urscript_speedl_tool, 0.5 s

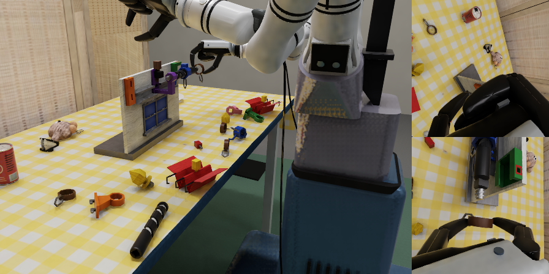R -22 209 1184, -54 76 -36, -84 -46 28, 34, tips -7 72 134, -6 128 141, -14 89 85, -32 88 81, -51 93 79. L -142 54 726, -56 73 39, -47 -66 59, 30, tips 13 69 134, 15 122 140, 20 86 84, 37 87 77, 55 94 73. Camera 391, 0 35 93, 100 0 0

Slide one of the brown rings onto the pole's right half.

speedl(in_tool([0.031, 0.001, 0.005, -0.02, 0.02, -0.07]), a=5) # right
rq_move(255) # right
set_thumb([0.000, 0.000, 0.000]) # right
set_index([0.000, 0.000, 0.000]) # right
set_middle([0.000, 0.000, 0.000]) # right
set_ring([0.000, 0.000, 0.000]) # right
set_little([0.000, 0.000, 0.000]) # right
speedl(in_tool([0.000, 0.000, 0.000, 0.00, 0.00, 0.00]), a=5) # left
rq_move(173) # left
set_thumb([0.000, 0.000, 0.000]) # left
set_index([0.000, 0.000, 0.000]) # left
set_middle([0.000, 0.000, 0.000]) # left
set_ring([0.000, 0.000, 0.000]) # left
set_little([0.000, 0.000, 0.000]) # left
